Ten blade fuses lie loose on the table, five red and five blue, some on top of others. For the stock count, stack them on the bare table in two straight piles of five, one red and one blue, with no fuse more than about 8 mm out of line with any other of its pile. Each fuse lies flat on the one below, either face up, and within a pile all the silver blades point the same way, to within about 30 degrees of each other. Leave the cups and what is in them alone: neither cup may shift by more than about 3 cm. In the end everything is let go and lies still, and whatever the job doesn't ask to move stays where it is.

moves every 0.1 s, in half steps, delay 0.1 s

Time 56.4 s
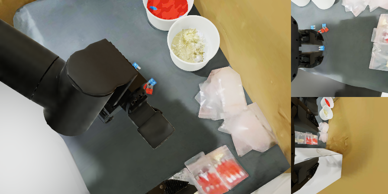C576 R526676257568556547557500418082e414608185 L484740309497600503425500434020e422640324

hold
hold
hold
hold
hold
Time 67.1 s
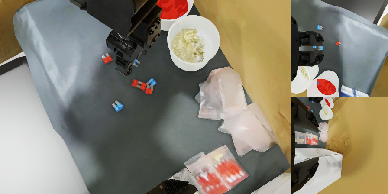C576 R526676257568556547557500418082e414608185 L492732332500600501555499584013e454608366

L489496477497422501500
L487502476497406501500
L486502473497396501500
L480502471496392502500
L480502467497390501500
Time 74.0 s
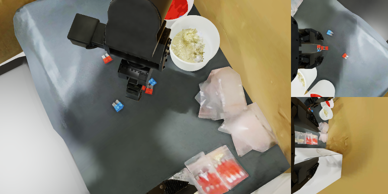C576 R526676257568556547557500418082e414608185 L495738322500600500534500594022e457612357

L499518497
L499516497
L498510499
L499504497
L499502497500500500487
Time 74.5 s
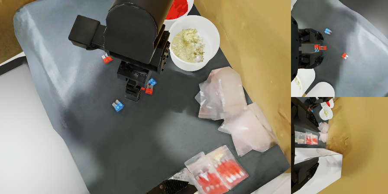C576 R526676257568556547557500418082e414608185 L495742322500600501536500593022e458614355

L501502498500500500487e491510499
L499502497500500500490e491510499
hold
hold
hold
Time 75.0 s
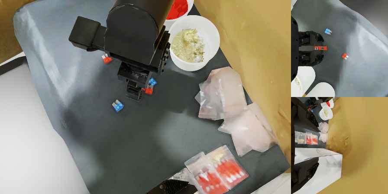C576 R526676257568556547557500418082e414608185 L495742322500600501536499593013e457614355

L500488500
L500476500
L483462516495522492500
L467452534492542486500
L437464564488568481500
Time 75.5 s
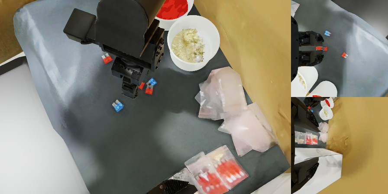C576 R526676257568556547557500418082e414608185 L492737323503600498545501589013e454611362

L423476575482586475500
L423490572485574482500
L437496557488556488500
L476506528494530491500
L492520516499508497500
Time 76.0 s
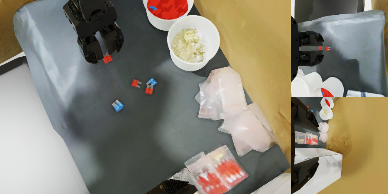C576 R526676257568556547557500418082e414608185 L476733336512597480587500550013e441599383

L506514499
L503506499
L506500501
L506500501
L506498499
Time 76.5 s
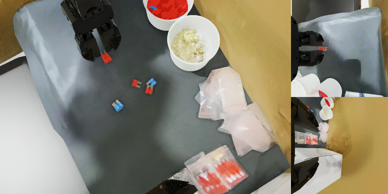C576 R526676257568556547557500418082e414608185 L475736338512597479588500548013e441599383

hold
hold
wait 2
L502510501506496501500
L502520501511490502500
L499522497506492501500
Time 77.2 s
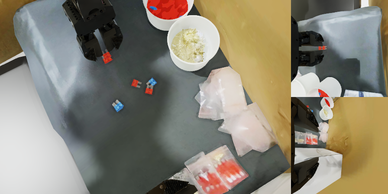C576 R526676257568556547557500418082e414608185 L476737338512598482587498550013e441600382

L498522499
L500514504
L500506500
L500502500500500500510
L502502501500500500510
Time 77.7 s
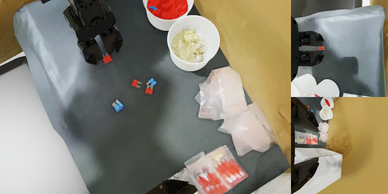C576 R526676257568556547557500418082e414608185 L476740337512598484586498552014e442603380

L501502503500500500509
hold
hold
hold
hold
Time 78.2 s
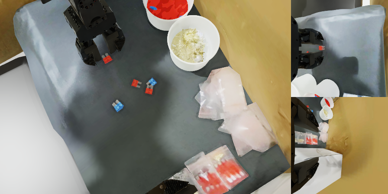C576 R526676257568556547557500418082e414608185 L476740338512598484586498552023e442603380

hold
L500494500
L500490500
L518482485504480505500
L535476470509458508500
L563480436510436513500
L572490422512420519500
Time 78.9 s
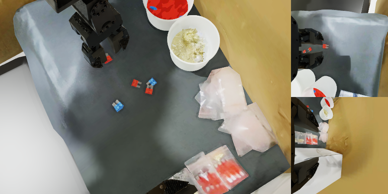C576 R526676257568556547557500418082e414608185 L480737335510599492573498569023e445605377

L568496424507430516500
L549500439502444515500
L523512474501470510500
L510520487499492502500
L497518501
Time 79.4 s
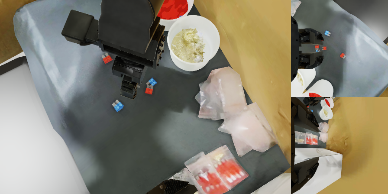C576 R526676257568556547557500418082e414608185 L493738322500600500535500594023e454614360

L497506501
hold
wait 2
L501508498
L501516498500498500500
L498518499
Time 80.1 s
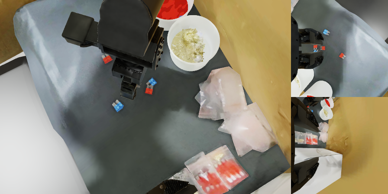C576 R526676257568556547557500418082e414608185 L492740323500600500535500594023e454615358

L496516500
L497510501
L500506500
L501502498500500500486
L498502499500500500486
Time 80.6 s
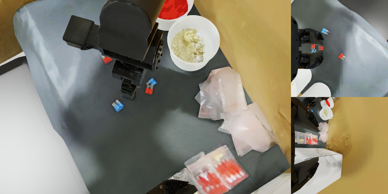C576 R526676257568556547557500418082e414608185 L492743323500600500534500594022e454616357

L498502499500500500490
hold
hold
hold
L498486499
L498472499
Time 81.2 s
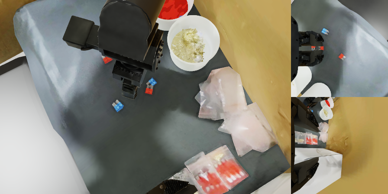C576 R526676257568556547557500418082e414608185 L492743323500600500534499594013e453616357

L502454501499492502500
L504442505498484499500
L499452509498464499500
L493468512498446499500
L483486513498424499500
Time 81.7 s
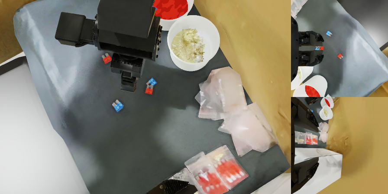C576 R526676257568556547557500418082e414608185 L491733324500600501516499599013e448615365

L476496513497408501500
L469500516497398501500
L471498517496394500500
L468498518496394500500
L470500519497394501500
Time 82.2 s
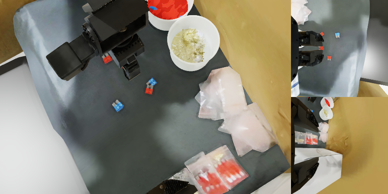C576 R526676257568556547557500418082e414608185 L486732330500600501435499576013e426622369

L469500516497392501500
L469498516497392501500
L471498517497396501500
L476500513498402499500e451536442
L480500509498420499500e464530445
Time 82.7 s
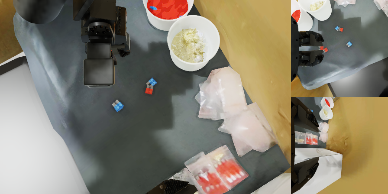C576 R526676257568556547557500418082e414608185 L479732337499600501400500491013e410630362

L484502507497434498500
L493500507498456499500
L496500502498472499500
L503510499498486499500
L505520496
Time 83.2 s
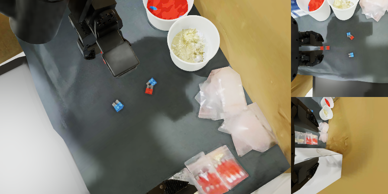C576 R526676257568556547557500418082e414608185 L475733338500600500413500450013e405635353

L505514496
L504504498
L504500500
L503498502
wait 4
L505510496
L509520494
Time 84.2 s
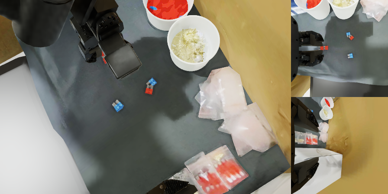C576 R526676257568556547557500418082e414608185 L476735338500600500414500449013e406636351

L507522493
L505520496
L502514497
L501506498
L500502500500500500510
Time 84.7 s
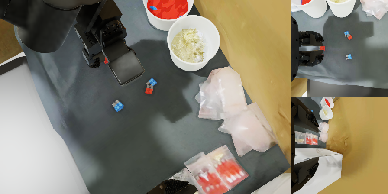C576 R526676257568556547557500418082e414608185 L477739336500600500414500449013e408637349

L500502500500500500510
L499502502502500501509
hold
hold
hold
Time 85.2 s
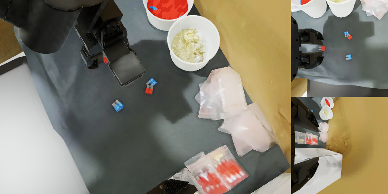C576 R526676257568556547557500418082e414608185 L477739336500600500414500449022e408637348

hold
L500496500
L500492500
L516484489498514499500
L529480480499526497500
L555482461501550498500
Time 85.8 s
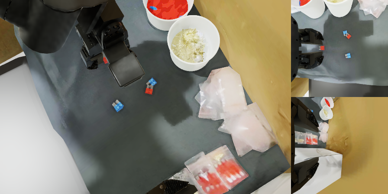C576 R526676257568556547557500418082e414608185 L478738335499600500411499454023e410636349

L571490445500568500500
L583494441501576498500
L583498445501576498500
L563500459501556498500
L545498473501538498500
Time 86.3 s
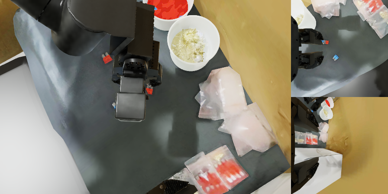C576 R526676257568556547557500418082e414608185 L495736321500600499401500510023e425634351

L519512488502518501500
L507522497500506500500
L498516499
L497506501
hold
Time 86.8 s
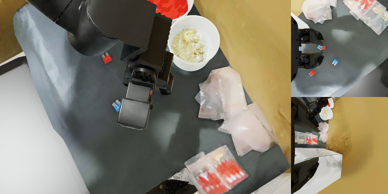C576 R526676257568556547557500418082e414608185 L499739319500600500403500522023e432633349

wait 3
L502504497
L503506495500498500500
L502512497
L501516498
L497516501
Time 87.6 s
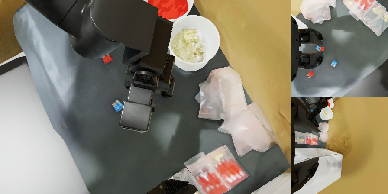C576 R526676257568556547557500418082e414608185 L500740318500600500402500522023e432633348

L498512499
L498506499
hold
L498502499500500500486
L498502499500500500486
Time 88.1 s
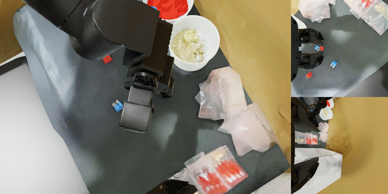C576 R526676257568556547557500418082e414608185 L500742318500600500402500522022e433633347

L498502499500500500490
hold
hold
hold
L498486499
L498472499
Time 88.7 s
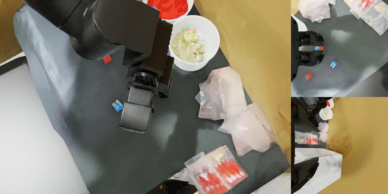C576 R526676257568556547557500418082e414608185 L500742318500600500402500522013e432633348

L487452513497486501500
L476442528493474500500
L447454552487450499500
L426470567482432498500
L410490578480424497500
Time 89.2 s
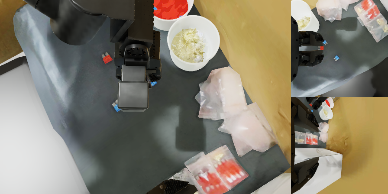C576 R526676257568556547557500418082e414608185 L492732325501600493400501496013e420633355

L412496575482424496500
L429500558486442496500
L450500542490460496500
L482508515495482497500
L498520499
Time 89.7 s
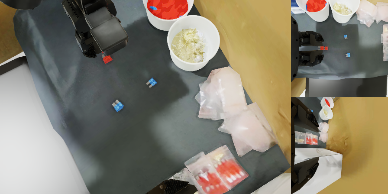C576 R526676257568556547557500418082e414608185 L476732339511598484414501449013e396631358

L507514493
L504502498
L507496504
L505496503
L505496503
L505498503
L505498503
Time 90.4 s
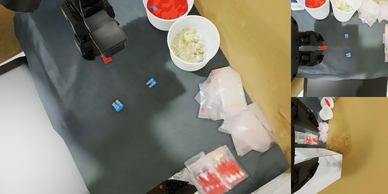C576 R526676257568556547557500418082e414608185 L476734338511598483415500448013e396632357

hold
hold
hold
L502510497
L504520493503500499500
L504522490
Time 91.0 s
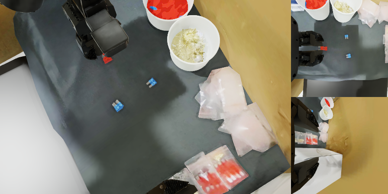C576 R526676257568556547557500418082e414608185 L476735338511598484415501448013e397632357

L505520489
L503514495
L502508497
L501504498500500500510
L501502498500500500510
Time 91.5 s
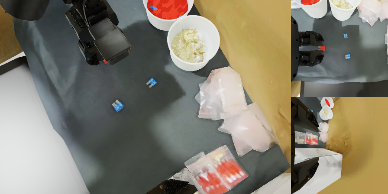C576 R526676257568556547557500418082e414608185 L477738337511598485415502448014e399633355

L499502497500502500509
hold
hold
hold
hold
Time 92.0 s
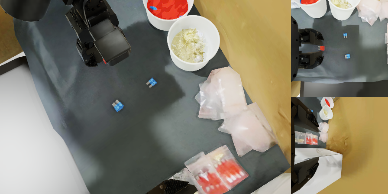C576 R526676257568556547557500418082e414608185 L477738336511598484414501448023e399633355

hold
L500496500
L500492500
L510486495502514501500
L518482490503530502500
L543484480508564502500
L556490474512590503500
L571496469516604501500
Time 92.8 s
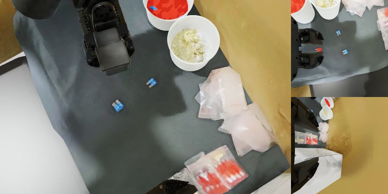C576 R526676257568556547557500418082e414608185 L482736333504599485402501479023e407632358

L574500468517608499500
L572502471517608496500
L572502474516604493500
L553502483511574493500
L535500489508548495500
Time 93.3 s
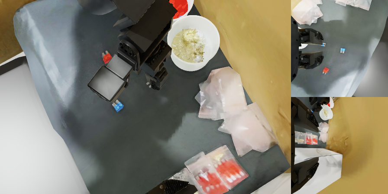C576 R526676257568556547557500418082e414608185 L498736324499600498424501565023e434627359

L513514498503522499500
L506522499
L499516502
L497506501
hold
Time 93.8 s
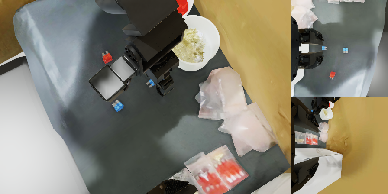C576 R526676257568556547557500418082e414608185 L501739323500600500435500576023e441625356

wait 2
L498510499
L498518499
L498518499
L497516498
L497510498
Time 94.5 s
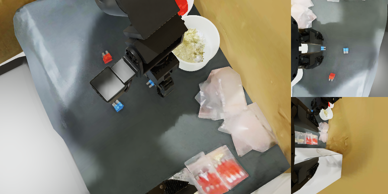C576 R526676257568556547557500418082e414608185 L502742323500600500435500576023e442626355

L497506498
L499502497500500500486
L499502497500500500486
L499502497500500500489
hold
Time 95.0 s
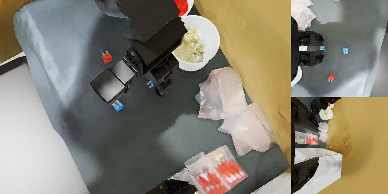C576 R526676257568556547557500418082e414608185 L502743323500600500435500576013e442626354

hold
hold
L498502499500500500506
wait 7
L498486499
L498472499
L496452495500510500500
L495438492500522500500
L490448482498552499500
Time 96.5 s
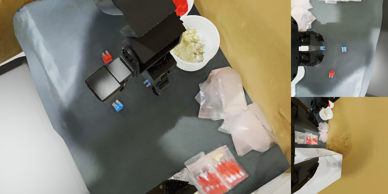C576 R526676257568556547557500418082e414608185 L500737322499600501439499579013e441625357

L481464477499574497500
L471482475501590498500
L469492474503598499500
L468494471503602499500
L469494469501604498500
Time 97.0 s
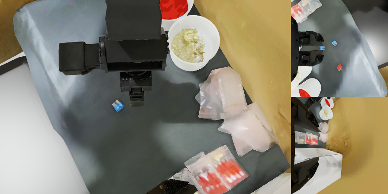C576 R526676257568556547557500418082e414608185 L492731315500600499507501600013e448618361

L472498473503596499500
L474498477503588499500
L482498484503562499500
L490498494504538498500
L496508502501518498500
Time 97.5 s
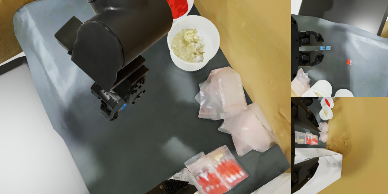C576 R526676257568556547557500418082e414608185 L485731308500600500570500571013e459612356

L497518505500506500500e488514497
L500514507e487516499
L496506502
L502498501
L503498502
